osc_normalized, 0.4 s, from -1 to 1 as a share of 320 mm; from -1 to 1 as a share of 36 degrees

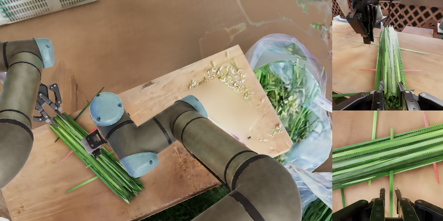R 347 -49 41, -1 0 -100, 99 16 -1, 18. L 488 86 41, -77 -34 -54, -41 91 0, 23. Camera -16 -32 1353, 30 -13 -95, -39 -92 0

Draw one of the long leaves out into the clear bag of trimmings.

[0.002, 0.000, -0.021, 0.000, 0.000, 0.000, 0.60, -0.001, 0.000, 0.001, 0.000, 0.000, 0.000, 0.58]
